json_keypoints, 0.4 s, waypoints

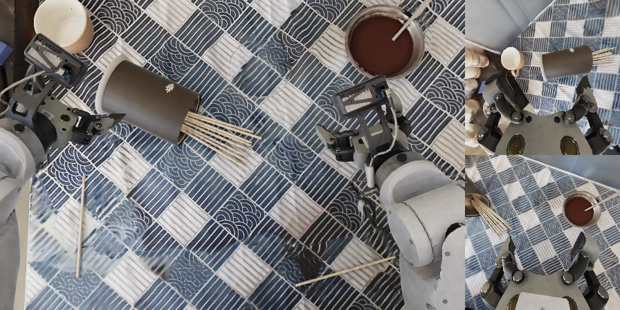R 439 -182 164, 70 25 -67, 38 -92 5, 115. L 466 234 213, 65 -28 -71, -54 -82 -17, 121. Camera 292 -6 866, 11 2 -99, 0 -100 -2
{"right": {"points": [355.2, -212.2, 244.0, 413.4, -119.5, 160.5, 464.7, -244.3, 167.0]}, "left": {"points": [388.4, 267.3, 298.3, 428.0, 175.9, 201.2, 504.4, 291.4, 225.4]}}

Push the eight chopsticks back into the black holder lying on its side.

{"right": {"points": [360.6, -175.0, 216.2, 397.1, -79.5, 125.0, 468.8, -190.1, 133.5]}, "left": {"points": [419.7, 264.9, 295.7, 422.2, 187.3, 180.3, 532.5, 267.6, 214.3]}}
